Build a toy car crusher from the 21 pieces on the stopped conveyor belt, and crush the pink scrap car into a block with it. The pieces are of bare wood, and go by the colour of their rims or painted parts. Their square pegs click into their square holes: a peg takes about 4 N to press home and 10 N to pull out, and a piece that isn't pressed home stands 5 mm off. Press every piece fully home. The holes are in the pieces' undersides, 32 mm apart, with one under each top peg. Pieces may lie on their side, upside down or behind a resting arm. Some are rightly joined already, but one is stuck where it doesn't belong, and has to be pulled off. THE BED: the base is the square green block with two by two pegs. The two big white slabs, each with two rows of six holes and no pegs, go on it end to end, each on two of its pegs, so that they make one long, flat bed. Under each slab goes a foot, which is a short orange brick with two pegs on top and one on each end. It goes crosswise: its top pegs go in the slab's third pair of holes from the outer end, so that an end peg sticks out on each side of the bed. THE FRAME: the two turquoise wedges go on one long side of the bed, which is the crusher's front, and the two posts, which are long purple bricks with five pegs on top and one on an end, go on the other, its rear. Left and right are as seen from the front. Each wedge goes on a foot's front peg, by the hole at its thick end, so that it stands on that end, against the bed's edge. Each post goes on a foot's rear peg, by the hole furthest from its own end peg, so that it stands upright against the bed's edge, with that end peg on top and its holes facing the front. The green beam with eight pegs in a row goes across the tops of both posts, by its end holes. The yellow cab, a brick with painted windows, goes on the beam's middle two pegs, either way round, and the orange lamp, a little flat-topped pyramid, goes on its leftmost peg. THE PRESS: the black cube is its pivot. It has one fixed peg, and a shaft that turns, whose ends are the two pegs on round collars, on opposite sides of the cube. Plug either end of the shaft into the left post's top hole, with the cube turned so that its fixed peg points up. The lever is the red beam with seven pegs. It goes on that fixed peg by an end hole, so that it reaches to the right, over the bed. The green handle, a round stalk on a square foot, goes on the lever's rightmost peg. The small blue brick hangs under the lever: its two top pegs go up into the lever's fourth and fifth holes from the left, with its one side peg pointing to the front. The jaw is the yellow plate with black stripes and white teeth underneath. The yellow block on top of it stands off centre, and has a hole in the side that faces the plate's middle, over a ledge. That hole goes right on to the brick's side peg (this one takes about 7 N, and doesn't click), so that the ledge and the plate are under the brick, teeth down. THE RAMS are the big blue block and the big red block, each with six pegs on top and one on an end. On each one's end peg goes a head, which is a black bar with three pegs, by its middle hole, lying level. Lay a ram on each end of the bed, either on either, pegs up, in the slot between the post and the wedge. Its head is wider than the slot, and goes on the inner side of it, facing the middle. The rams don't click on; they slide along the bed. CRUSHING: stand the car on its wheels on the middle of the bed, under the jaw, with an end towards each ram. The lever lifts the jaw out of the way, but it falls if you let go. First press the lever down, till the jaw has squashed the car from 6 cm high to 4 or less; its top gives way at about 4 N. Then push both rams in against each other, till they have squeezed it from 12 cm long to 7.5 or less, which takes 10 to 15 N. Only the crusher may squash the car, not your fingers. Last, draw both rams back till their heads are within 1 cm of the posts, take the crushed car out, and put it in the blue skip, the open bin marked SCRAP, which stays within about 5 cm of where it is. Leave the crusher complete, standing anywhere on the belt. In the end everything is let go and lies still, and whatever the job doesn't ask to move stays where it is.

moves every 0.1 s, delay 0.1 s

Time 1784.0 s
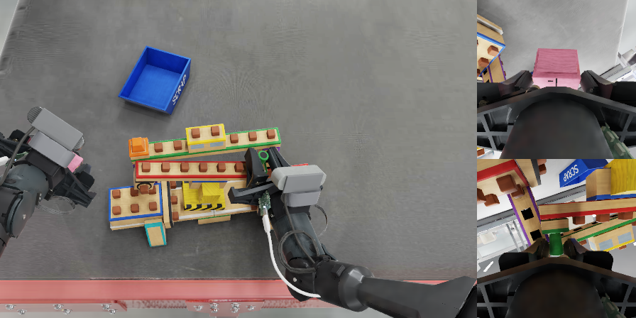C563 R515670345469512594410466474018 L432667342499572570417461540063

R504494502506503500500 L507480532508493485500
R504492502506504499500 L507480531509493486500
R504492502506504499500 L506480531509493486500
R504492502506503499500 L506480531509493486500
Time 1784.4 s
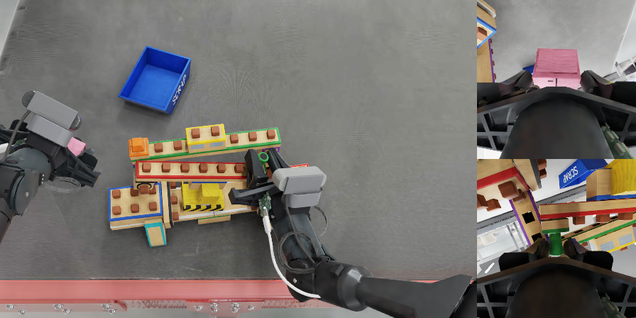C563 R515671345468512594410465474018 L432668347500572569411468533063

R504492502506504499500 L507479532509494486500
R504492502506504499500 L507479531509494486500
R504492502506503499500 L507478531509494487500
R504492502506504499500 L507478531510493487500
